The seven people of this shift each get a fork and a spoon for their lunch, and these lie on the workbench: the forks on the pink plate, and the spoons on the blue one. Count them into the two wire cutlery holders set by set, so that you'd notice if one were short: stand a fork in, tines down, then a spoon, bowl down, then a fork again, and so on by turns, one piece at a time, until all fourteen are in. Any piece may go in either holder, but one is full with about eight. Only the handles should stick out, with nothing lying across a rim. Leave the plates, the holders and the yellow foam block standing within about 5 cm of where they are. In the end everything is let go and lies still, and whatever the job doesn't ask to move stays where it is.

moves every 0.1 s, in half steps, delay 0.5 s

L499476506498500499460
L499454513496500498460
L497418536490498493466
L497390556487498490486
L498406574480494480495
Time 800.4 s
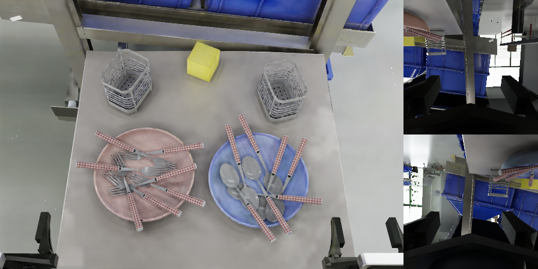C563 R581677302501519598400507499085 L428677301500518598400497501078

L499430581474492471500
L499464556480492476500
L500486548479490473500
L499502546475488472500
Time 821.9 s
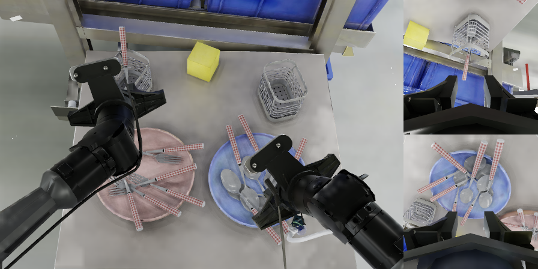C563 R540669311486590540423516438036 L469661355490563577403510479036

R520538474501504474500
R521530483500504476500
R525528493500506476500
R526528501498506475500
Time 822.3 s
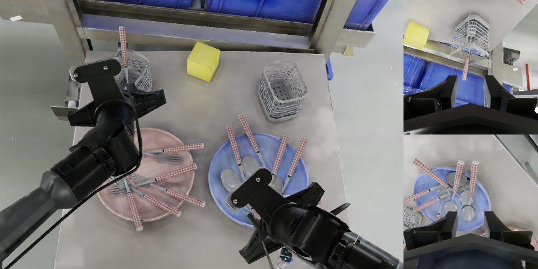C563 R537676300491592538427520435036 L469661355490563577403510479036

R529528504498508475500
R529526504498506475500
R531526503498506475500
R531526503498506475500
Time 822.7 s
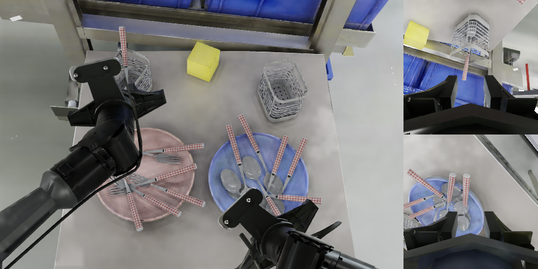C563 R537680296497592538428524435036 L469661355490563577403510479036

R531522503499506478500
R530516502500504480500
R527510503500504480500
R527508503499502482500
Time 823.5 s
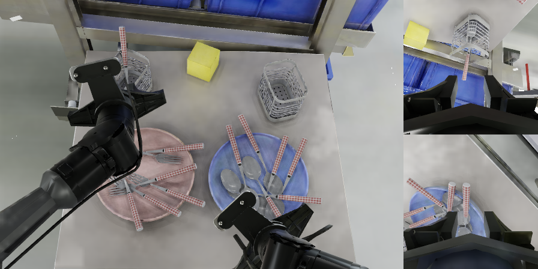C563 R538685296505593537427529437036 L469661355490563577403510479036

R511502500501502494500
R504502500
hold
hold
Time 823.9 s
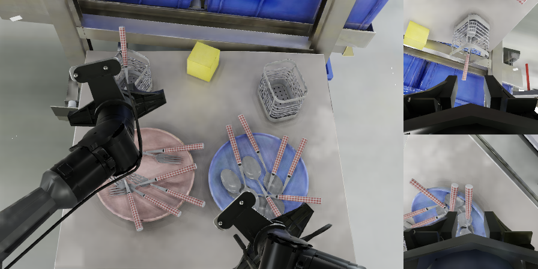C563 R540685297509592537428532438036 L469661355490563577403510479036

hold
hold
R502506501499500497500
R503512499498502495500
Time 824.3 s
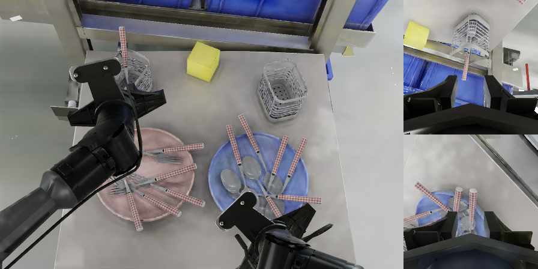C563 R541686297511592537429534438036 L469661355490563577403510479036

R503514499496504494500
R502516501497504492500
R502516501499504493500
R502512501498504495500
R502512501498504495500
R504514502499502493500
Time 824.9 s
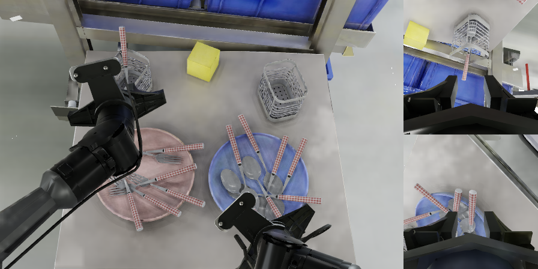C563 R541687297514592536429535439036 L469661355490563577403510479036

R504512502501502494500
R504512502501504494500
R504514502499504493500
R504512500498502495500
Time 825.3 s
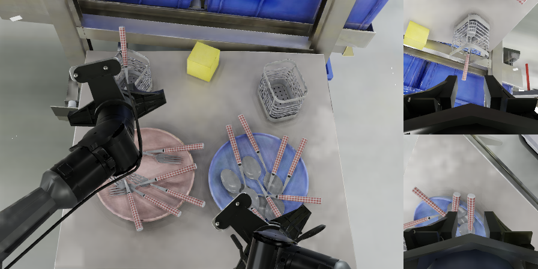C563 R541690297518592535429537439036 L469661355490563577403510479036

R506512501498502495500
R505512502499504493500
R505512502499504493500
R505512502499504493500
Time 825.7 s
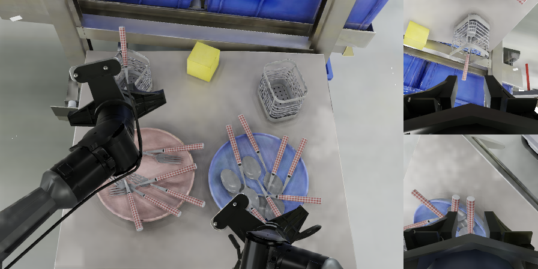C563 R542693297523591534430540441036 L469661355490563577403510479036

R507510503501504494500
R507508503500504496500
R507506503500504496500
R509508504500504496500
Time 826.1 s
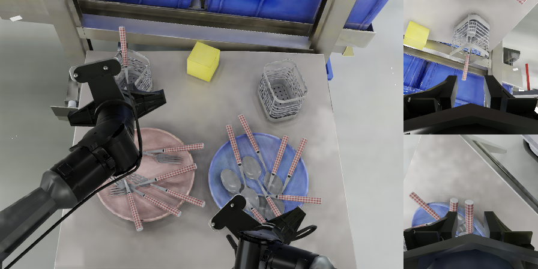C563 R543695297527591533431542441036 L469661355490563577403510479036

R509508504498504495500
R511508505498504495500
R509508504500504496500
R509506504500504496500
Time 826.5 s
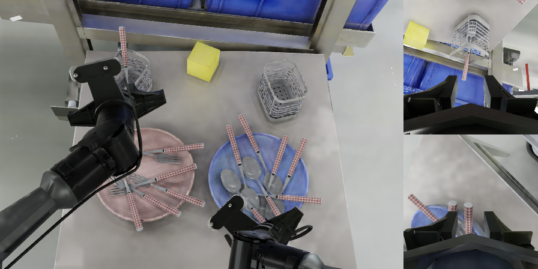C563 R543697298530590532432544441036 L469661355490563577403510479036

R509506504
R509506504
R509506504
R509506504
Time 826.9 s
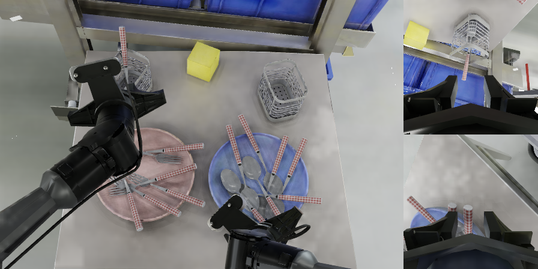C563 R544699298533589531433545442036 L469661355490563577403510479036

R510504502
R509500500
R509500500
R509500500
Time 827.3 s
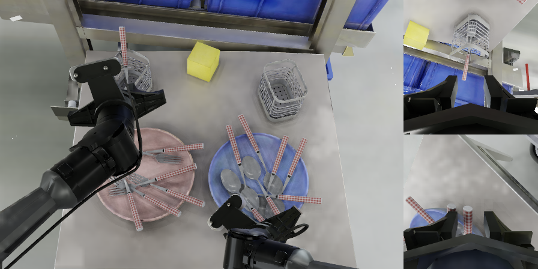C563 R544700299534589531433546442036 L469661355490563577403510479036

R509498500
R507498499
R504498500
hold
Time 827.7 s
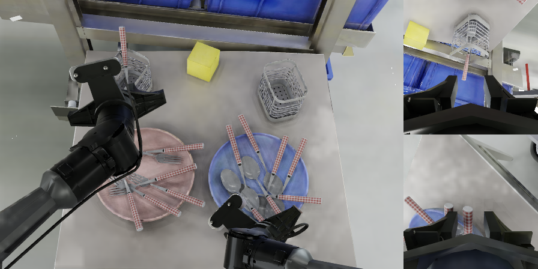C563 R544700299534589531433546442036 L469661355490563577403510479036

hold
hold
hold
R501498498 L501508487495500498500
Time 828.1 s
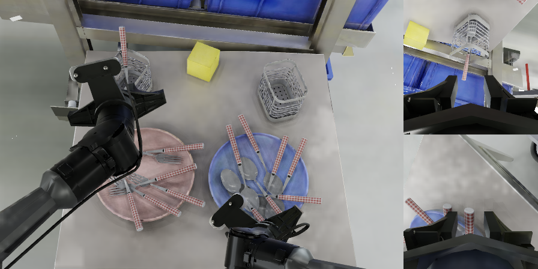C563 R545701299535589531433546443036 L469661355490563577403510479036

R501498498501502498500 L500518476489498495500
R501498498499502497464 L501528459480496491500
R501500498499500497464 L501530448476496489500
R499500497500500500479 L505532439473498486500
R498498499500500500491 L508534432472500485500
R496478498499494508491 L512536429470500484500
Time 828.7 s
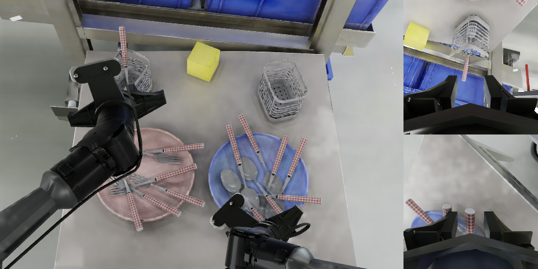C563 R545701299535589531432546443036 L469663354490565575403511478036

R496456500497490516491 L515536426469502486500
R496432505496480524491 L520534426469502486500
R495418511498474530491 L521532424469502486500
R496438509499478522491 L518524445479502488500
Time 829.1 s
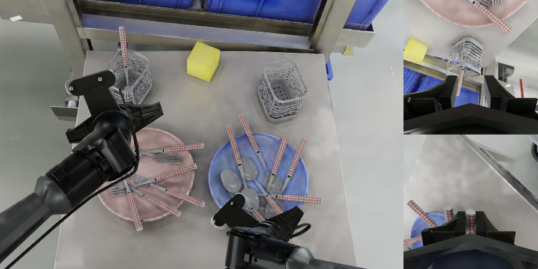C563 R546700299535588531432547443011 L468668346492575565405514473036

R495448531502474510491 L519522447479504488500
R493452551506468501491 L521522442477504488500
R490458552509470500491 L521520448478504490500
R491458564511466494491 L521522442474506489500
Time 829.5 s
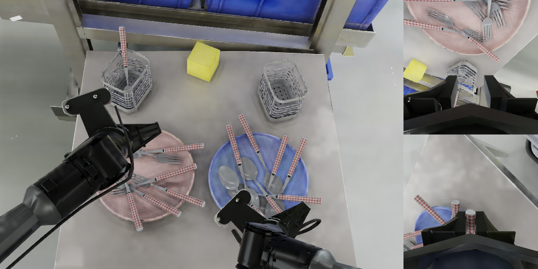C563 R546691300523592532432538438011 L469673335497585552406516469036

R494456578516464489491 L525522434473506486500
R493462571516468489491 L523520443477506488500
R495464576515466485491 L525520439475504487500
R496462583515466480491 L526520433473506486500
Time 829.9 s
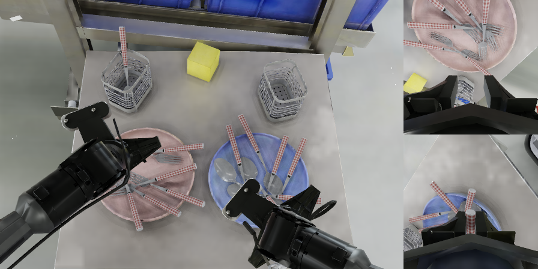C563 R546684304517592534440537429011 L471676327502590543407518467036

R494466574514470484491 L524518441477506488500
R494460578516468483491 L526522437473506488500
R493454584517466481491 L530526432470506489500
R491460575517470486491 L526524441473506492500
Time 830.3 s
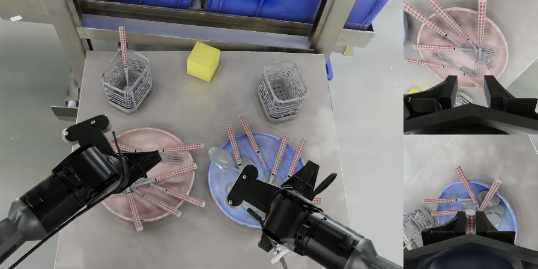C563 R548679312518590541454544423011 L472678319507594534408519467036

R492454577518468484491 L526532446472504494500
R494446583520466480491 L524540451470504498500
R492452573518470484491 L520538459474504499500
R491444575520470480491 L518542464475502502500
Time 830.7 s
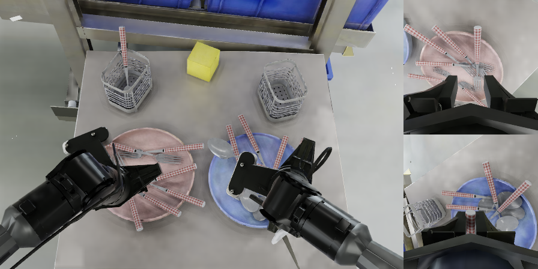C563 R550674321523586546471551419011 L474680311512596523408520467036

R493438580519468476491 L516546470476502505500
R491444570520472480491 L514540473479502504500
R493438571521472477491 L513530475482502501500
R492430577522470475491 L512520477485500500500
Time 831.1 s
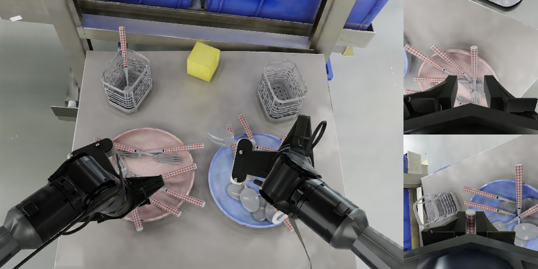C563 R551669330526581553488557419011 L476683306513598514407517466036

R492436568520474480491 L514516478487500499500
R493428569519472476491 L513514480487500499500
R494420572522470470491 L513514480487500499500
R492430562521474477491 L510512483490500498500
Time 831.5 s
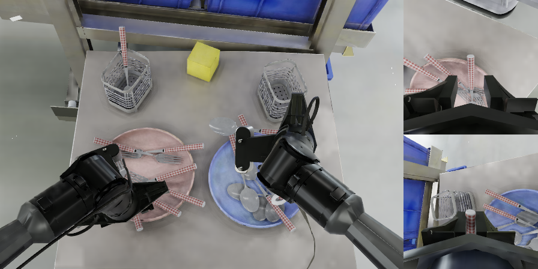C563 R552664338529575559504561421011 L476687305511599509407513466036

R492428562521472472491 L507506488494500499500
R492424567521470468491 L503504493
R491416575520466461491
R493412576519466458491
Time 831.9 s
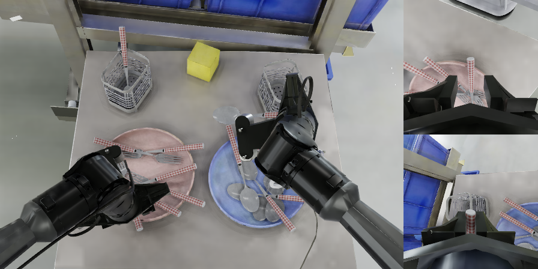C563 R553657346533568565521562424011 L477688304511599506407512466036

R492414573517466457491
R493416571516466454491
R492420568516466454491
R491420566515466452491
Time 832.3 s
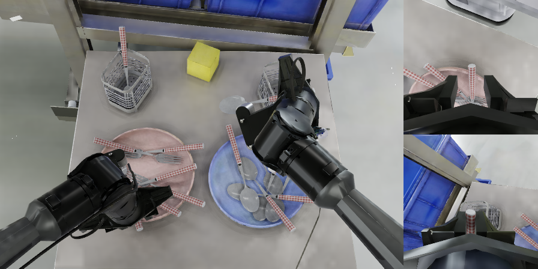C563 R554651354536560571539559430011 L478689303511599504407512466036

R491420564515468452491
R490420561513468451491
R491422560513470451491
R491424555510470452491
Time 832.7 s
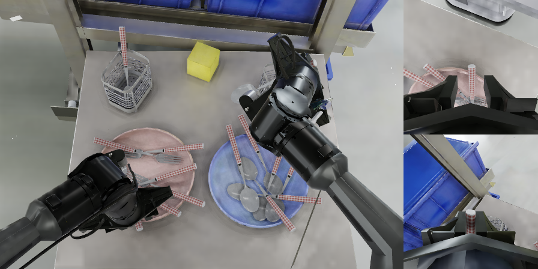C563 R555644364539551577563546438011 L478689302511599504407512466036

R491430540513476466491
R491430535512476468491
R491430535514478469491
R491430535514478469491
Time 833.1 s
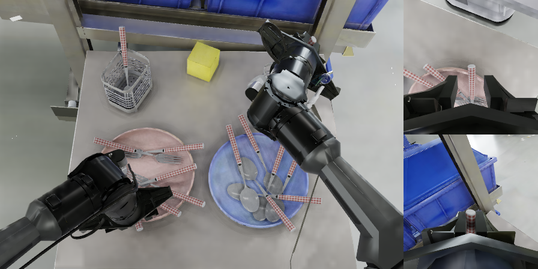C563 R555641371540544581578530445011 L478689302511599503407512466036

R492432527515480476491
R492434523514482478491
R492432523514482478491
R491430525513482475491
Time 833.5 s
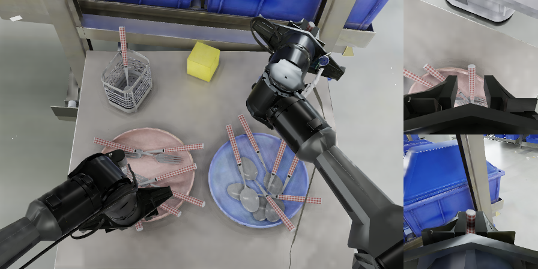C563 R555639376540539583586515451011 L478689302511599503407512466036

R491430525513480475491
R492430523515482476491
R493432516516484483491
R491434509516486488491
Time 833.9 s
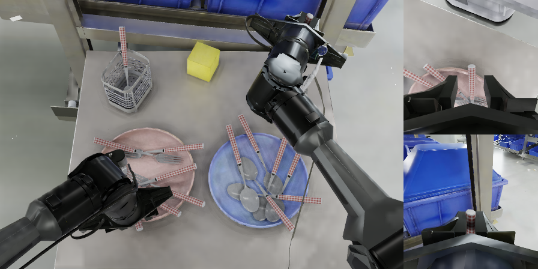C563 R555638380540536584589504455011 L478689302511599503407512466036

R492434508517486492491
R491434505516488494491
R491434505516488494491
R495444502515490496491
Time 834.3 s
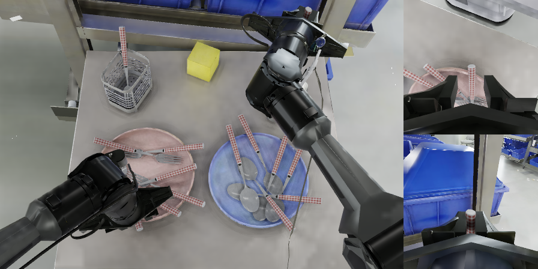C563 R555638382540534585591496458011 L478689302511599503407512466036

R498458499510492498491
R501472498506496501491
R501490498
hold
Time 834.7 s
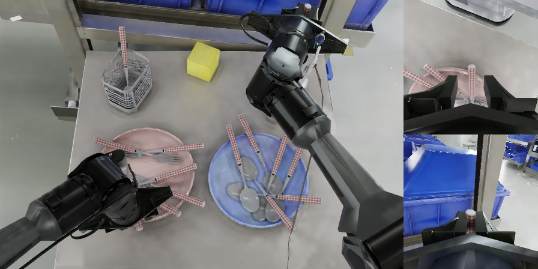C563 R555635383539531587592495461011 L478689302511599503407512466036

hold
hold
R500532500 L503510503498500504500
R500562500 L506520507495498507500
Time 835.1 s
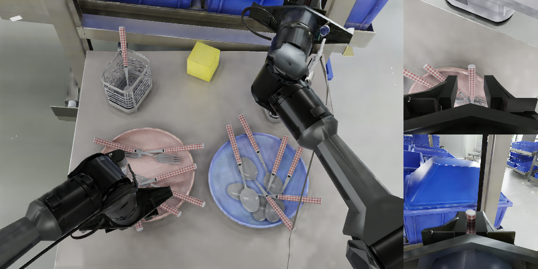C563 R555630384536527589593496464011 L478689302511599503407512466036

R500556500 L504518506498498505500
R501566498 L504516506498498504500
R502572495 L502516505498498504500
R505586493 L500524504498500505500
R506592492 L500524504
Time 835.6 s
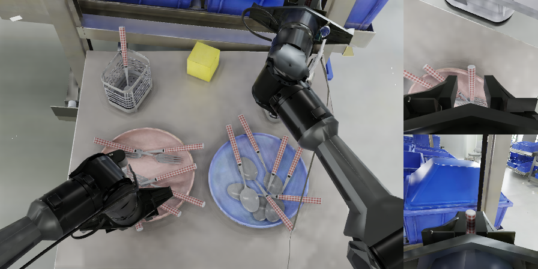C563 R555634383536527589593496464011 L478691302509600501406509466036

R507592490 L500524504498500504500
R509578491501508498491 L498520504
R508570492501508498491 L497520503
R508564492501508498491 L497518503
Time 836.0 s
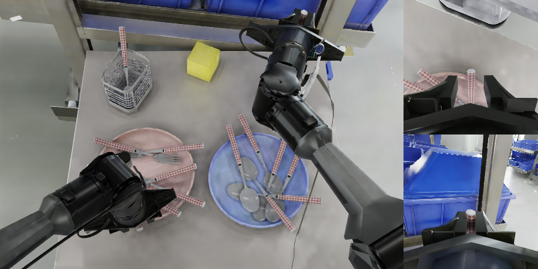C563 R554644383534527590594496466011 L478694302506600498406505466036

R512548492501508498491 L497518503
R512534492499510497491 L497516503501498503500
R514522493499510497523 L497512503
R516516494500512496523 L497506503
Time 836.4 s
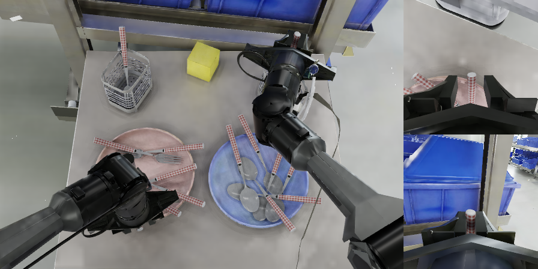C563 R554655382533527591594497467011 L479697302505600497406504466036

R510502474500512496517 L497504503502500501464
R502488455500512496500 L497504503502500501464
R504472441500516504500 L497502503502500501478
R509460434500522515500 L495502502500500500490
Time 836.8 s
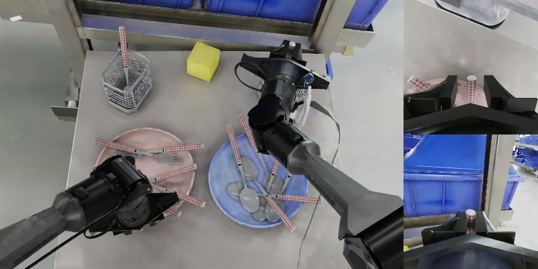C563 R553660382531527591595497468015 L479699302505600497406503465036

R518480445499528528500 L496484500500498496490
R527502459499532537500 L497464501500498491490
R527520473499534541490 L500438500501498478490
R525526478500534544490 L504416500503496469490
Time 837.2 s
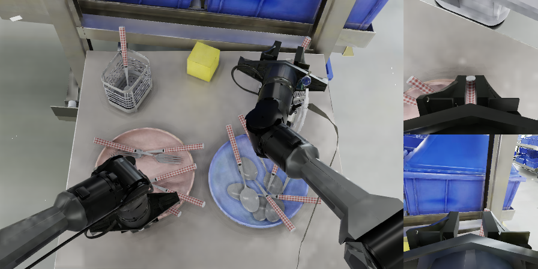C563 R550657377530527592595500469032 L479699302505600497406503465011

R522530479499536546495 L516408507505490463490
R520534480498534545500 L528412517506482461490
R515538480498534545500 L534418526504476462490
R513544482498534545500 L539420530502472461490
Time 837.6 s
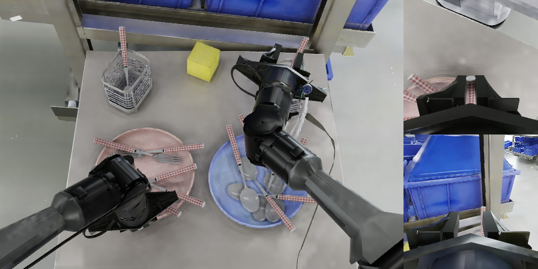C563 R550654372533532589591515461028 L478697303507600497407506464011

R511546481496536544500 L539420535502470461490
R508548482496536544500 L540418538502468461490
R504552482494534543500 L539414539500466461490
R502554481493534545500 L540412542501466459490
